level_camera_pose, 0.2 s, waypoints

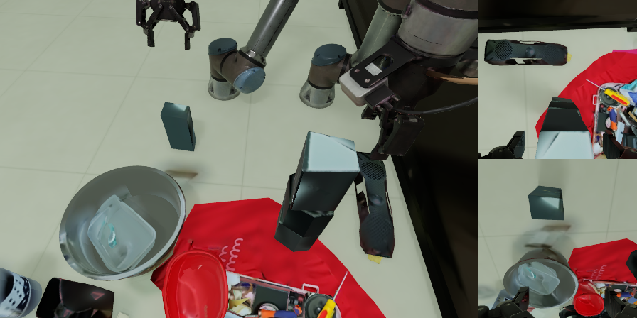R -174 364 612, -7 87 -49, 99 0 -15, 88. L 224 336 293, 0 100 -1, -15 -1 -99, 88. Camera 781, 0 80 59, 100 0 0
R456591403493587451599500485088 L556584323500600499485499401088

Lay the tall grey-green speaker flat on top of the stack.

L573570327500600499484499401088
